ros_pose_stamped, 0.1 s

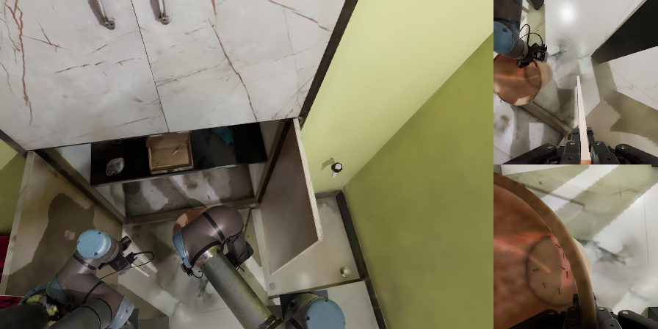R 293 55 402, 6 8 -99, -100 3 -6, 10. L 260 306 936, 6 5 -100, -64 77 0, 9. Camera 52 -32 2183, 38 -10 -92, -9 -99 7
right_pose: {position: {x: 0.2927, y: 0.0545, z: 0.4017}, orientation: {x: -0.697, y: 0.715, z: 0.007, w: 0.051}}
right_gripper: {position: 0.0103}
left_pose: {position: {x: 0.2600, y: 0.3056, z: 0.9356}, orientation: {x: -0.342, y: 0.939, z: 0.014, w: 0.039}}
left_gripper: {position: 0.0089}

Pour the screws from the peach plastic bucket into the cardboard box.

right_pose: {position: {x: 0.3095, y: 0.0676, z: 0.4863}, orientation: {x: -0.612, y: 0.786, z: 0.078, w: 0.026}}
right_gripper: {position: 0.0004}
left_gripper: {position: 0.0001}
